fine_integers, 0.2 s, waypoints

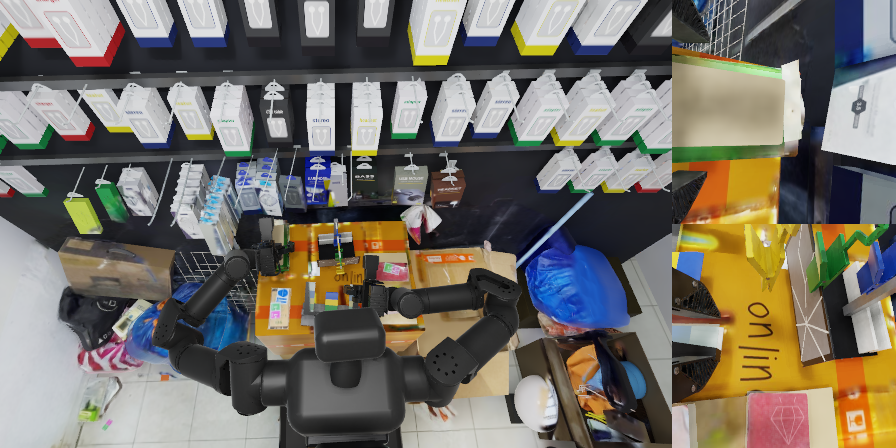R 326 -51 61, 42 23 -88, 3 -97 -23, 35. L 501 244 61, 60 4 -80, 7 -100 0, 108. Camera -81 25 1275, 48 -1 -88, -1 -100 0
32558,-5058,6135,-28340,288,-6339,3504,50067,24446,6059,-29572,-1062,-9880,10769

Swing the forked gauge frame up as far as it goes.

32540,-5061,6132,-28323,326,-6341,3274,49568,24701,8985,-29447,-1094,-10210,10359
